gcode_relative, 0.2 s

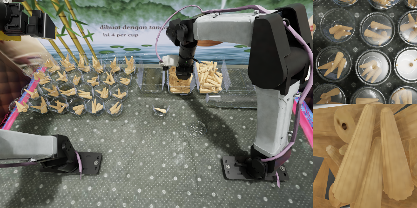R 377 -91 61, 15 -3 -99, 98 -9 15, 24. L 275 357 314, 47 -1 -88, 2 -100 2, 94. Camera -81 4 552, 52 3 -85, 3 -100 -2

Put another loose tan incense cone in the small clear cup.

T1 G91 G1 X0.1 Y0.2 Z-0.3
